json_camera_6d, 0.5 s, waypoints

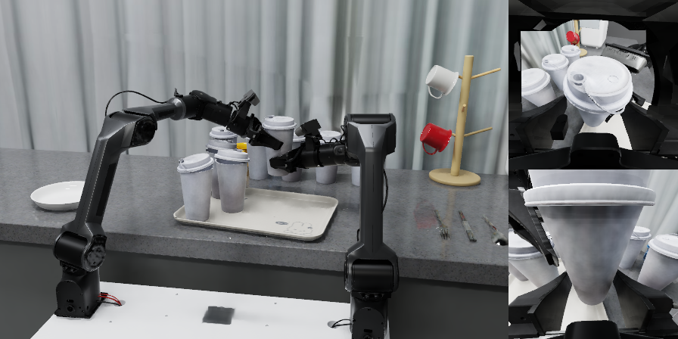R 71 -28 1411, -82 6 56, 53 -26 81, 65. L 49 -82 1401, 89 40 21, 10 28 -95, 92. Camera 513, 0 -95 -30
{"right": {"position": [0.071, -0.028, 1.411], "rotation": [-0.191, -0.965, -0.181, 0.532, -0.257, 0.807], "gripper": 0.065}, "left": {"position": [0.049, -0.082, 1.401], "rotation": [0.443, -0.871, -0.213, 0.096, 0.282, -0.955], "gripper": 0.092}}

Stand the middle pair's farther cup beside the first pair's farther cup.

{"right": {"position": [0.070, -0.029, 1.410], "rotation": [-0.198, -0.963, -0.182, 0.527, -0.261, 0.809], "gripper": 0.061}, "left": {"position": [0.055, -0.083, 1.397], "rotation": [0.436, -0.869, -0.233, 0.085, 0.297, -0.951], "gripper": 0.071}}
